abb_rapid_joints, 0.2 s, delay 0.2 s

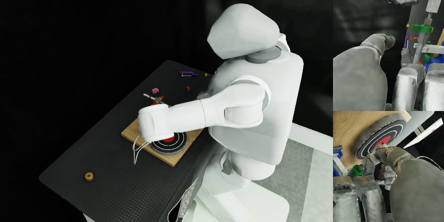R joints 66 -66 -31 123 -105 -42 -28, 256 -61 113, 7 70 -71, -99 10 0, 7, tips -38 -89 191, -35 -101 190, -21 -77 97, -3 -80 91, 17 -87 79. L joints 89 -38 -39 87 -12 9 18, 358 21 161, -43 -90 -9, 58 -20 -79, 20, tips -42 86 193, -41 113 193, -20 80 101, 0 82 92, 19 85 84. Camera -75 837 1086, 35 -61 -71, -86 -51 1
T_ROB_R: MoveAbsJ [66.3,-65.5,-30.7,122.7,-105.0,-41.8,-27.9], vmax, fine, tool0;
T_ROB_R: g_MoveTo 7.1;
T_ROB_R: Set_thumb [-37.9,-88.6,190.7];
T_ROB_R: Set_index [-35.5,-101.3,190.3];
T_ROB_R: Set_middle [-21.4,-76.6,97.0];
T_ROB_R: Set_ring [-3.0,-80.1,91.2];
T_ROB_R: Set_little [17.1,-86.7,79.3];
T_ROB_L: MoveAbsJ [88.6,-37.8,-39.2,87.1,-11.7,9.0,17.8], vmax, fine, tool0;
T_ROB_L: g_MoveTo 20.3;
T_ROB_L: Set_thumb [-42.3,85.9,193.1];
T_ROB_L: Set_index [-41.0,112.8,193.1];
T_ROB_L: Set_middle [-20.3,79.7,100.5];
T_ROB_L: Set_ring [0.0,81.8,91.5];
T_ROB_L: Set_little [18.9,85.5,83.9];

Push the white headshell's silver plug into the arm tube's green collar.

T_ROB_R: MoveAbsJ [67.4,-65.3,-29.9,121.4,-102.3,-40.6,-25.3], vmax, fine, tool0;
T_ROB_R: g_MoveTo 0.0;
T_ROB_L: g_MoveTo 20.0;
